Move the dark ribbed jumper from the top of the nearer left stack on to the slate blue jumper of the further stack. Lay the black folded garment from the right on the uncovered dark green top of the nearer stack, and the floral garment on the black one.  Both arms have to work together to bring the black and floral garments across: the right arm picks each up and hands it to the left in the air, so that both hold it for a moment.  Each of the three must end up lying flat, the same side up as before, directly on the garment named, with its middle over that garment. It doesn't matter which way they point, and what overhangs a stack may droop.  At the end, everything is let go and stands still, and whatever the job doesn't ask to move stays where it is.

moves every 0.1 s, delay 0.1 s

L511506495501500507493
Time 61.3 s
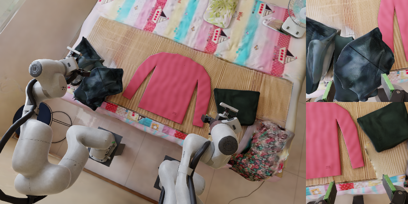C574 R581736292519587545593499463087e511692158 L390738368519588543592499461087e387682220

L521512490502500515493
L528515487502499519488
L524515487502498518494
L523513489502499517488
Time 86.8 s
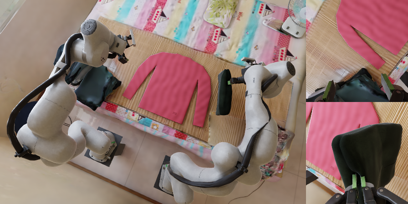C574 R615750351462591519592535515009e580683235 L456718384525594525531517406088e394667256

R478481499504492503492 L519499490498510493500
R477483497503491502492 L517499490497510493500
R472486496503489502492 L520498488497511493500
R475488498503490502492 L519498490498510494500
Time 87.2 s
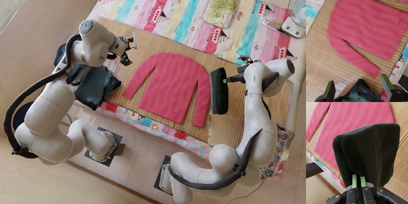C574 R605743351456588518588539527009e578681234 L464718380536591518520512403088e392667257

R475490497502490501492 L517499491498509494500
R471491497502488501492 L519498489497510492500
R472492498501489500492 L518498490498510493500
R472492497501489500492 L518498491498510494500
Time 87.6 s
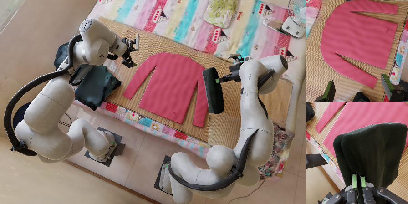C574 R593740350450586513581541543009e575679233 L472717375548587509506507400088e391667260

R470492497502487501492 L521498489497511493500
R473493498502489501492 L519498490497510493500
R473493498502489500492 L517500492498509493500
R470492497502487501492 L519500489498510492500
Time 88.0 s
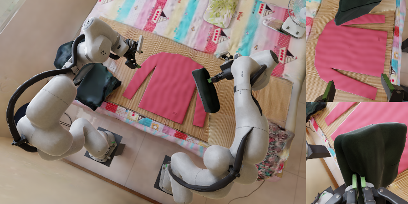C574 R580737349447585505571541557009e572678234 L481716371557582498491503400088e391666264

R472492498502489501492 L518501490498510493500
R473492499502489501492 L518507492498510494500
R472492498502487501492 L519510491497511493500
R472493498501489501492 L518511491497510493500
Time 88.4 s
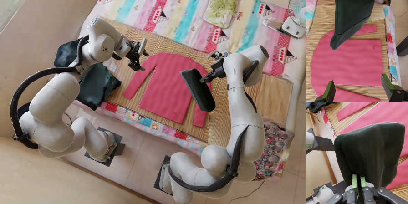C574 R565734348445583496557540572009e570677236 L489717366565575485475502403088e393666268

R472492500502489501492 L517514493498509493500
R472492498502487501492 L519515491498510492500
R473492499502489501492 L517518492498510493500
R473493500502489500492 L509510497499505497500
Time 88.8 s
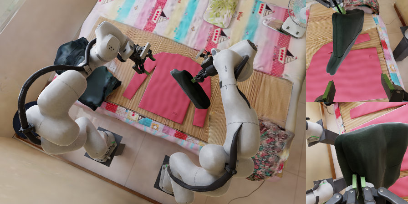C574 R552731347444582488542540582009e568677238 L497723362569567472461502408088e397666273

R475493498502488501492
R475493499501489501492 L497496499
R487495501501494500492 L498501499
R492496500501495500492 L499503499
